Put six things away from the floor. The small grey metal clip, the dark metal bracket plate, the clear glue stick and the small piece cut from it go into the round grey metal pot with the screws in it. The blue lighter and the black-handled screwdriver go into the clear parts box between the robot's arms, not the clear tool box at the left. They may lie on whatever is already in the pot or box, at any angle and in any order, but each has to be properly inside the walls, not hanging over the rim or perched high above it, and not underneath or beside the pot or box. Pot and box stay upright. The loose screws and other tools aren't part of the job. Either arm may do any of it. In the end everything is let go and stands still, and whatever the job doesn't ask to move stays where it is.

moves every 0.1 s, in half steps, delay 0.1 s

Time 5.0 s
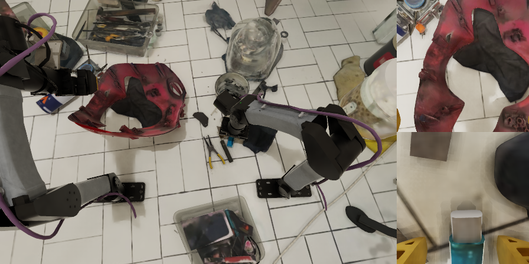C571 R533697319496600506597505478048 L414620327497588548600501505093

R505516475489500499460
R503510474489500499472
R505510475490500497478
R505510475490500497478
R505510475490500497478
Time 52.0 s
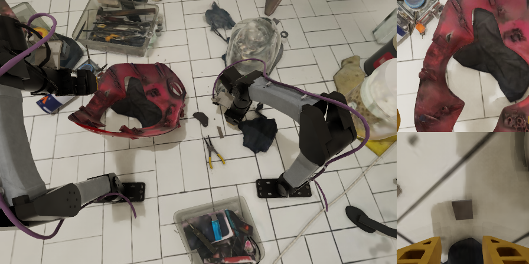C571 R533690330493600499553504585026 L414620327497588548600501505093

R483482518514492508500
R487484511510494506500
R488484509509496505500
R489484508509496505500
R489484508509498505500
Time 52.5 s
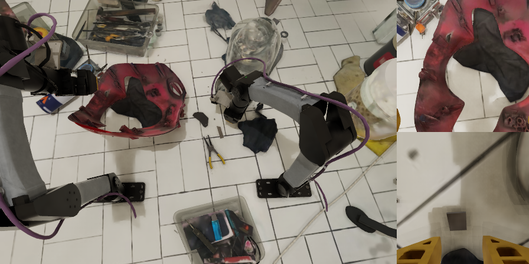C571 R531689332491600502549502587026 L414620327497588548600501505093

R489484508509498505500
R489484508509498505500
R490484506509498505500
R490484506507498504500
R490484506507498504500
R490484506507498504500
R489484508509498505500
R490500506505494503500
R491514504503490499500
R494528499497490496500
R497540494494490494500
R497538494494492494500
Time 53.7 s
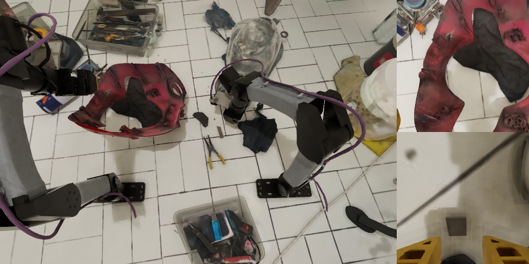C571 R531692331493600500547503588026 L414620327497588548600501505093

R497530494496494495500
R495514497
R493504501
R493502501
R493502501
R493502501
R493502501
R493502501
R493502501
R493502501
R493502501
R493502501
R493502501
R493502501
R493508501
R491516500
R493516501503496502473
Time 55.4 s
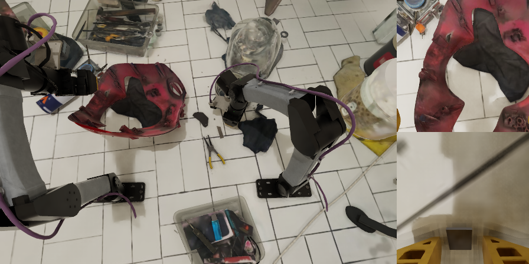C571 R532697330495600496545506589026 L414620327497588548600501505093

R494514499502496501473
R494514494500496500485
R494514494500498500485
R494514494500498500485
R494490494
R494464494
R492420498505498503490
R491374500509498505490
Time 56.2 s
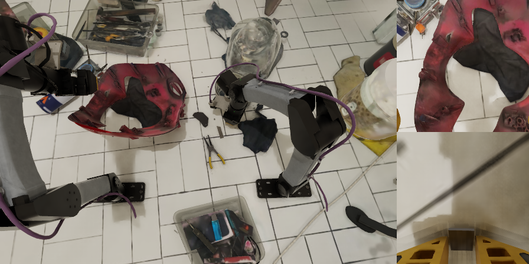C571 R532696330496600496545506589016 L414620327497588548600501505093

R490364501510498506490
R493368496512498507490
R498410487507498504490
R502446480
R504494481495498497490
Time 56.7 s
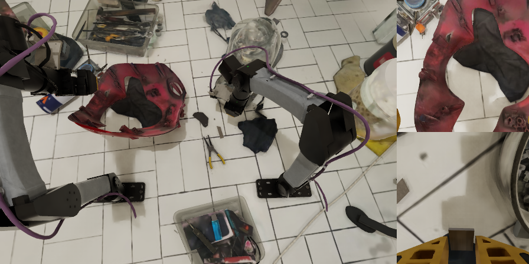C571 R531680333493600500545503589016 L414620327497588548600501505093

R499526486493498496490
R498524487495498497490
R497520489
R493504496
R490494501
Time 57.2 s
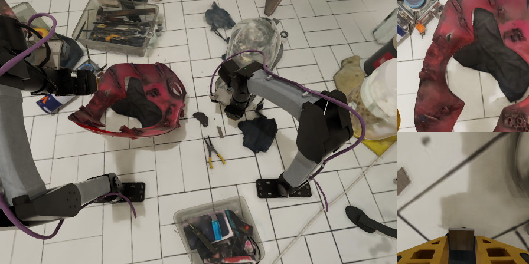C571 R532684330496600495545506589016 L414620327497588548600501505093

R490494501
R491494500
R491494500
R494494499
R496494500
R497494498
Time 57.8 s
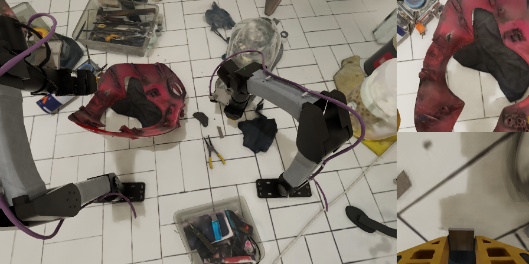C571 R531684330496600496544506589016 L414620327497588548600501505093

R497494498
R497494498
R497494498
R497494498
R498494499
R499494502
R499492502
R499492502
R498468512
R497442521
R495418545
R498410561498502499490
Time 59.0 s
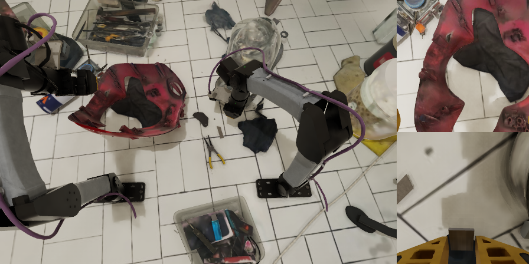C571 R530680333494600499544504590016 L414620327497588548600501505093

R504436574491504495490
R513466579484506491490
R517496581483504490490
R514510581483504490490
R514532570484502491490
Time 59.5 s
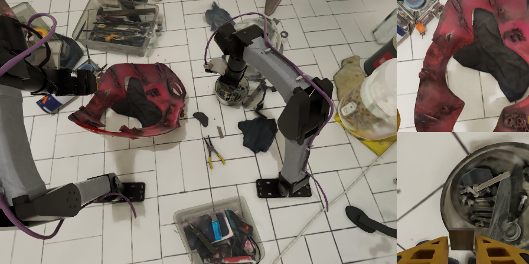C571 R526669354492600502546502589016 L414620327497588548600501505093

R512548560486502492490
R516572532486500492490
R516584520488500493490
R516578509491500495490
R512572511
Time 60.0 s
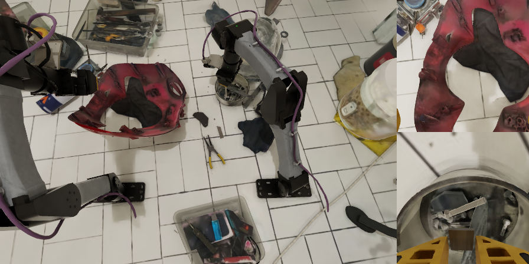C571 R526679364495600497547505588016 L414620327497588548600501505093

R509566512
R507560516
R506542517
R507526516
R508518514
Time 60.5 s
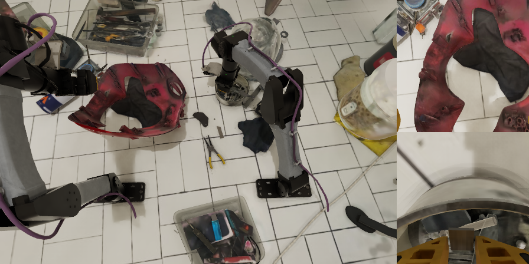C571 R526688364496600496546506588016 L414620327497588548600501505093

R511516509
R513516505
R513516505
R513516505
R513516505
R513516505
R513516505
R513516505
R514516503
R512514502
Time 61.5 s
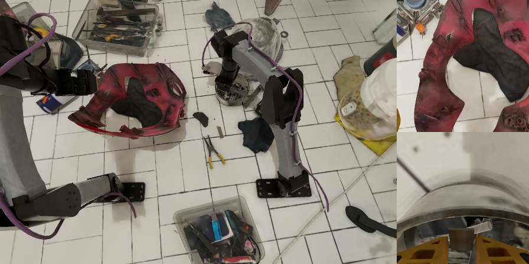C571 R526689365495600497547505588016 L414620327497588548600501505093

R506512501
R503510499
R503510499
R503510499
R503508499
R503508499
R503508499
R503506499
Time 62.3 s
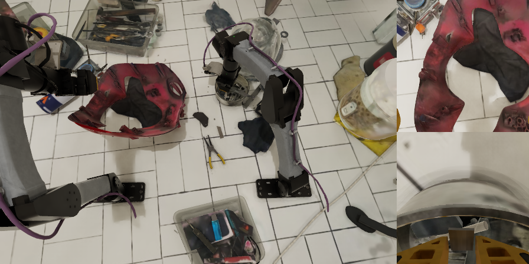C571 R527690365495600496547505588016 L414620327497588548600501505093

R503506499
R503506499
R503506499
R503506499
R503506499
R503506499
R503504499
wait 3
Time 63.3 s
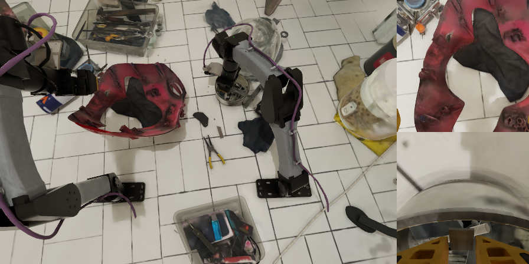C571 R527691365496600496547506588016 L414620327497588548600501505093

R500500500500500500514
R500500500500500500512
R500500500500500500510
hold
hold
hold
